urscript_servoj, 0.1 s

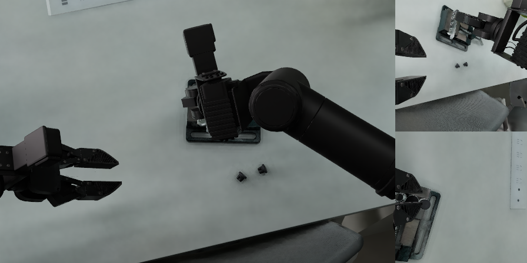R joints -50 -17 55 -75 -98 43 -65, 572 -40 84, 48 2 -87, 4 -100 0, 15. L joints -36 61 -42 -107 26 22 -66, 414 153 197, -2 -74 -67, -100 3 0, 31. Camera 158 66 1095, 31 -7 -95, -22 -97 0
servoj([-0.8787, -0.2954, 0.9600, -1.3177, -1.7137, 0.7502, -1.1310]) # right
rq_move(220) # right
servoj([-0.6274, 1.0695, -0.7371, -1.8755, 0.4472, 0.3782, -1.1460]) # left
rq_move(182) # left

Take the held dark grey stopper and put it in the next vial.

servoj([-0.8781, -0.2917, 0.9672, -1.3079, -1.7043, 0.7451, -1.1194]) # right
rq_move(255) # right
rq_move(180) # left
